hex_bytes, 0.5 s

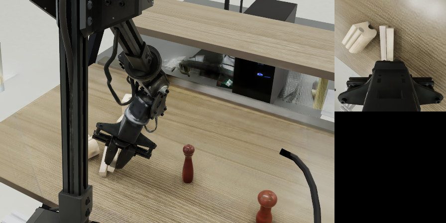R -85 471 565, -41 91 1, 91 41 -4, 9. Camera 502, 0 56 83, 100 0 0

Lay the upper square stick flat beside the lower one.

7D08378457D78417D0FFF
